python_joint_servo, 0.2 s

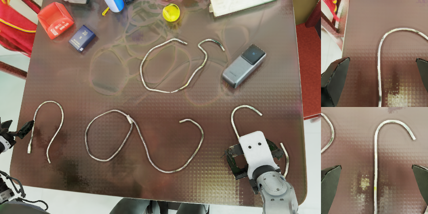R joints 22 -77 -28 -21 66 41 22, 237 -281 91, 59 25 -77, 38 -93 -1, 81. L joints -13 54 41 16 -10 48 -51, 265 426 63, 75 2 -66, 4 -100 1, 81. Camera 179 -209 727, 23 23 -95, 9 -97 -22
right.servo_j([0.383, -1.346, -0.487, -0.368, 1.147, 0.713, 0.391])
right.gripper.move(0.081)
left.servo_j([-0.222, 0.937, 0.714, 0.276, -0.175, 0.838, -0.881])
left.gripper.move(0.081)

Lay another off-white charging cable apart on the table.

right.gripper.move(0.082)
left.servo_j([-0.162, 0.958, 0.778, 0.184, -0.199, 0.913, -0.911])
left.gripper.move(0.082)
